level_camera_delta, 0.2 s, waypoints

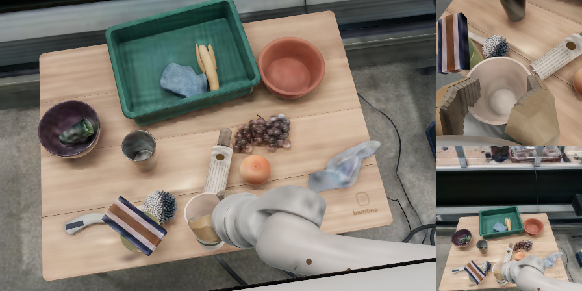R -11 946 228, -51 83 24, 69 22 69, 92. Camera 1082, 0 93 36, 100 0 0

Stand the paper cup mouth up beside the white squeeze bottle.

R501506506511492504497
